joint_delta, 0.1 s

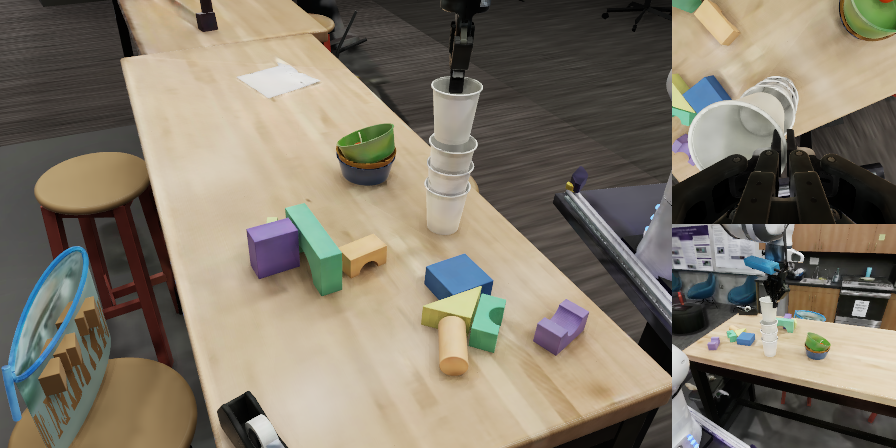R joints 1 -23 -16 -129 1 109 3, 432 -106 260, 4 12 -99, -31 -94 -12, 6. Camera 789 771 653, -14 -80 -59, -98 18 0

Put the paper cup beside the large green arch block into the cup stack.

R501515496502501498492494
